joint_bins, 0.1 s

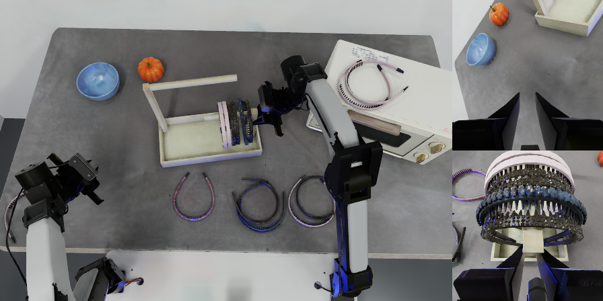R joints 15 135 124 -72 -40 -80, 438 -72 95, -10 64 -76, 99 14 -1, 15. L joints 28 60 35 -25 26 71, 286 370 114, 70 -11 -70, -59 -63 -50, 21. Camera 4 0 929, 38 1 -93, 1 -100 -1

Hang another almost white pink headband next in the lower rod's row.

128 128 128 128 128 128 0 137 137 142 108 119 120 65
